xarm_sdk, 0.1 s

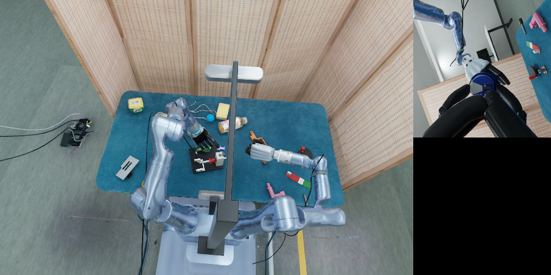R 386 -187 235, 47 3 -88, -17 98 -6, 42, tips -33 96 116, -52 128 136, -52 87 95, -55 85 65, -70 83 53. L 340 0 283, -27 -96 -4, 34 -6 -94, 35, tips 22 98 118, 45 123 139, 38 76 82, 48 74 63, 62 70 51. Camera -155 32 1297, 47 2 -88, 8 -100 2
right.set_servo_cartesian([385.6, -186.9, 234.8, -176.1, 27.8, -168.4])
right.set_gripper_position(378)
right.move_thumb(-33.4, 96.3, 115.8)
right.move_index(-52.2, 127.9, 135.8)
right.move_middle(-52.5, 86.9, 95.0)
right.move_ring(-55.1, 84.7, 64.8)
right.move_little(-70.4, 82.8, 53.1)
left.set_servo_cartesian([340.5, -0.4, 282.5, -92.3, 20.3, 163.8])
left.set_gripper_position(313)
left.move_thumb(22.1, 98.4, 117.8)
left.move_index(44.7, 123.4, 139.1)
left.move_middle(38.2, 76.0, 82.4)
left.move_ring(48.3, 74.5, 63.3)
left.move_little(62.3, 70.0, 51.2)

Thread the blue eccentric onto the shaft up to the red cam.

right.set_servo_cartesian([383.3, -177.2, 242.6, -163.1, 33.5, -150.7])
right.set_gripper_position(437)
right.move_thumb(-33.2, 96.5, 115.5)
right.move_index(-52.1, 127.4, 135.7)
left.set_servo_cartesian([342.4, -0.2, 289.4, -91.3, 17.0, 163.6])
left.set_gripper_position(0)
left.move_thumb(22.2, 98.3, 118.1)
left.move_index(44.7, 123.2, 139.1)
left.move_little(62.3, 70.0, 51.1)
